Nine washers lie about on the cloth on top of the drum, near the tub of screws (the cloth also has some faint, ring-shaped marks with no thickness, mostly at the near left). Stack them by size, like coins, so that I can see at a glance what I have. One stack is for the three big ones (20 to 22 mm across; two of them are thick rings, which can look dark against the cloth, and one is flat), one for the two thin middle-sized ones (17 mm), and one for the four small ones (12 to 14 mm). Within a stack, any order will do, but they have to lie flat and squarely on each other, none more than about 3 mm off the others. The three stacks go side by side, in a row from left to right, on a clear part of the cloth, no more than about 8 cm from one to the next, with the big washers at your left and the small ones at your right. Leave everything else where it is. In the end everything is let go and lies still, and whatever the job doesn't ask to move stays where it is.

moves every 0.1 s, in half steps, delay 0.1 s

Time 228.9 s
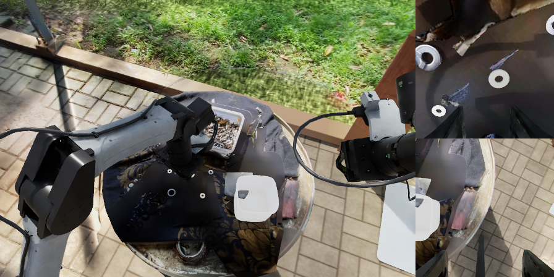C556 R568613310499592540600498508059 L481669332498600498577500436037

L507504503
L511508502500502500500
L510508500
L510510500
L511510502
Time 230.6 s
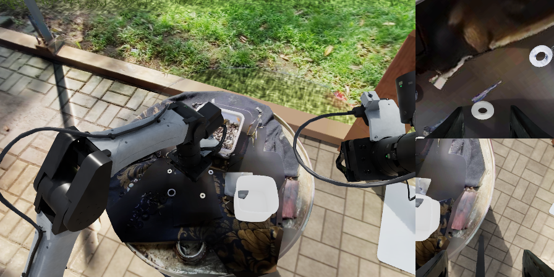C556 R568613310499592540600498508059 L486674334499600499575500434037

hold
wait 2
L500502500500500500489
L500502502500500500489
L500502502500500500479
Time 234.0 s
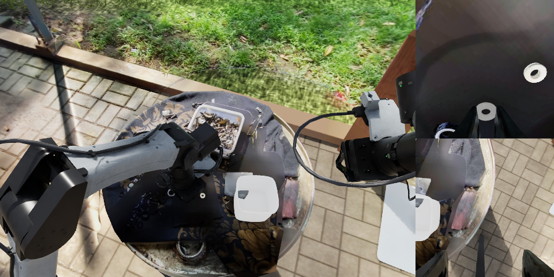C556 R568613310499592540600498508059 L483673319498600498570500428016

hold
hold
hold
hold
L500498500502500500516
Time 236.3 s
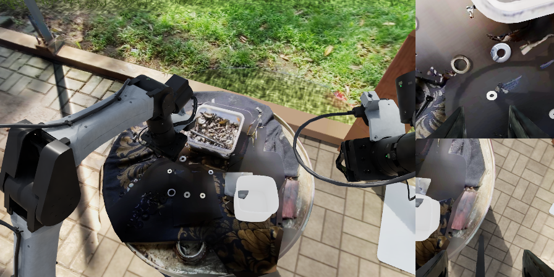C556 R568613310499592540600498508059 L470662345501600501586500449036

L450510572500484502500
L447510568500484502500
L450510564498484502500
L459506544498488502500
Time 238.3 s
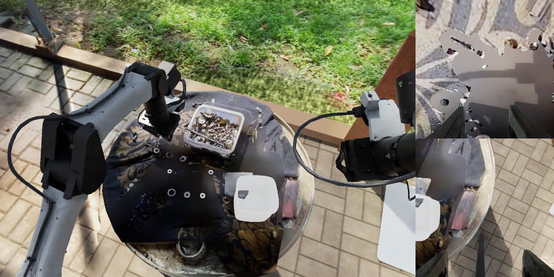C556 R568613310499592540600498508059 L465671364501600502591500459036

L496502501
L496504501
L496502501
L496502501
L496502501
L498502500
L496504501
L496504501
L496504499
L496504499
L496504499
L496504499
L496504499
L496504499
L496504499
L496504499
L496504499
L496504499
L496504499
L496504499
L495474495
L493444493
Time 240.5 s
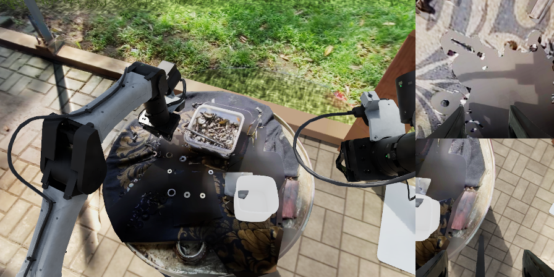C556 R568613310499592540600498508059 L465670364501600502591500459036

L487428486502506500500
L480430481506510499500
L467444463502526502500
L458442457502540502500
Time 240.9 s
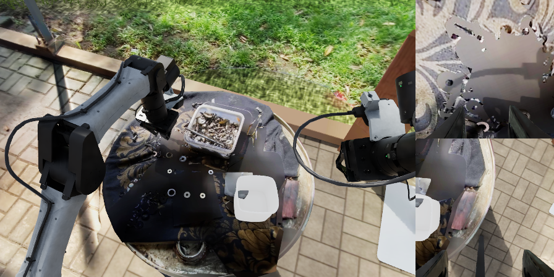C556 R568613310499592540600498508059 L463664360500600500590500456036

L451452454502550502500
L446468449500554502500
L440480448498556502500
L440484450498556502500
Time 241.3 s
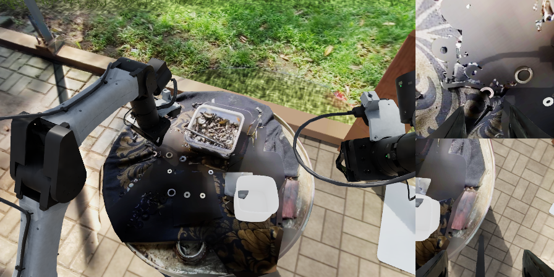C556 R568613310499592540600498508059 L458662353499600498577500436036

L445486453500552502500
L451488456502548502500
L475506476502536500500
L495522495502526500500
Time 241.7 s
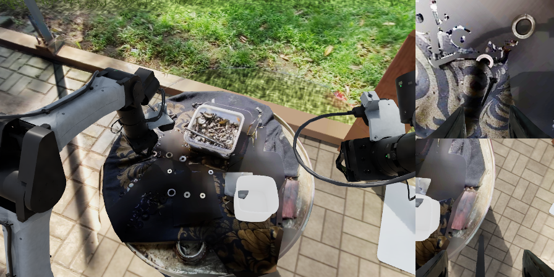C556 R568613310499592540600498508059 L452664347499600498560499420036

L502522500502516502500
L506528499496512503500
L508536497495510505500
L514540501494512503500
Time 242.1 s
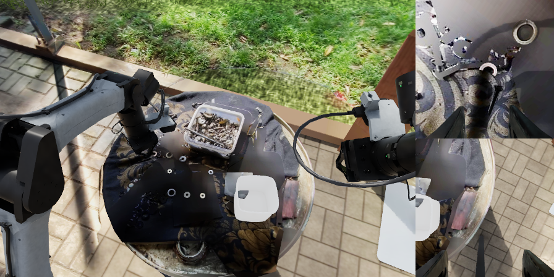C556 R568613310499592540600498508059 L454667349500600499557500418036

L513524504498510502500
L510514508500508502500
L508510511
L508512511
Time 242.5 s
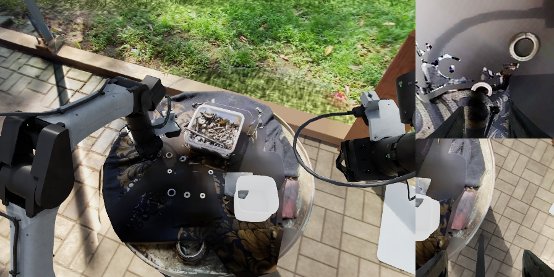C556 R568613310499592540600498508059 L456671350499600499554499416036

L507514507
L505514507
L505514507
L503510506
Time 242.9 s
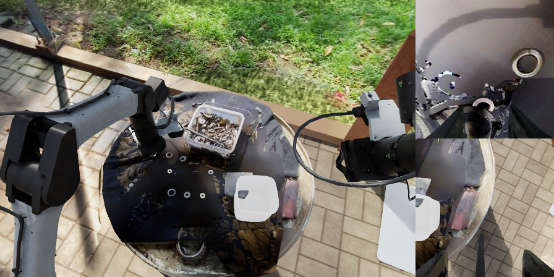C556 R568613310499592540600498508059 L458673351499600499554499416036

L501506504
hold
hold
hold
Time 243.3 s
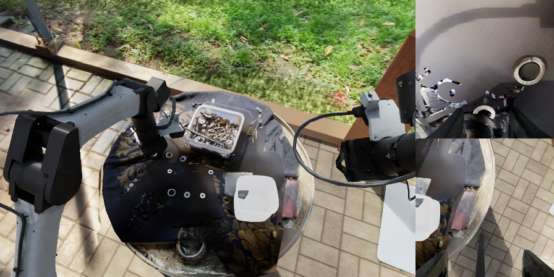C556 R568613310499592540600498508059 L458674351499600499553499415036

hold
L498504500498504502474
L498506498498502502474
L497506496498502502488
L497506494498502502495
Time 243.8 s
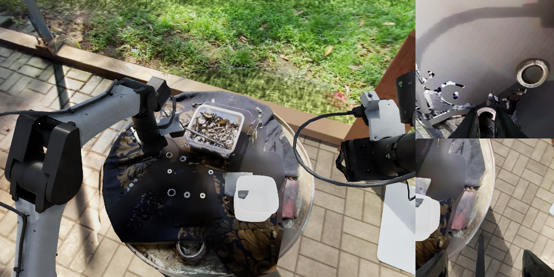C556 R568613310499592540600498508059 L458674352499600499553500415016

L495506495498502502495
L495506495498502502495
L494478491498502500505
L494450489
L498412478
L506380475
L519388456509494496500
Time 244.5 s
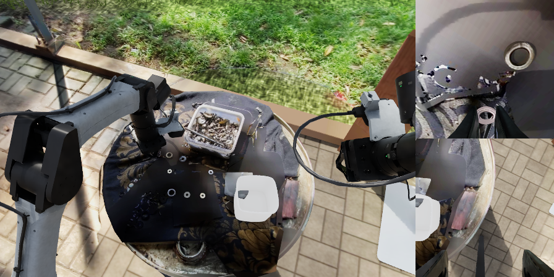C556 R568613310499592540600498508059 L457668348496600492552496415016

L531402446515488493500
L530426430509482496500
L523456415502478500500
L521474411500474500500
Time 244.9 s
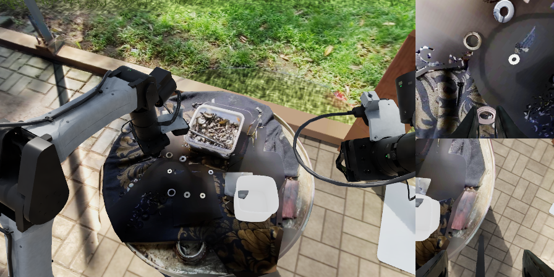C556 R568613310499592540600498508059 L464657339498600498555499416016

L519476411502474500500
L521472413504474497500
L521470413504474497500
L521474415504474497500
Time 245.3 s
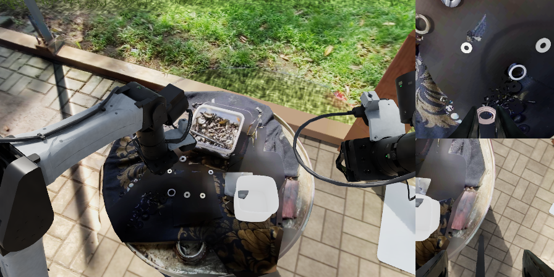C556 R568613310499592540600498508059 L469655325497600497562500421016

L520498421504474497500
L517522426504474497500
L506524442500478500500
L507528470498484500500
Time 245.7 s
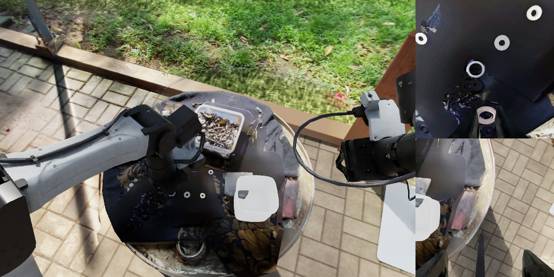C556 R568613310499592540600498508059 L474659314498600498568500426016

L512524500502490498500
L511528506500494500500
L511536502497496505500
L513532504496498503500
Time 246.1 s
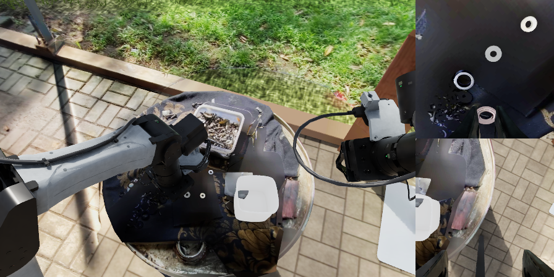C556 R568613310499592540600498508059 L477663315499600499570500428016

L514518508
L514510510
L512506508
L511508506
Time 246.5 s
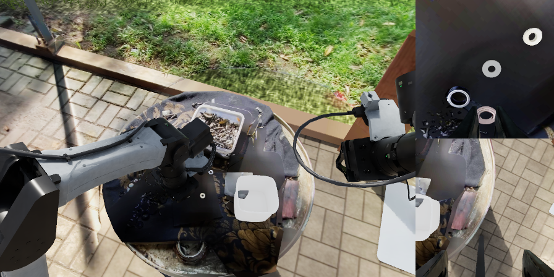C556 R568613310499592540600498508059 L479667317498600499569500428016

L509510505
L511510506
L511510504
L507506503
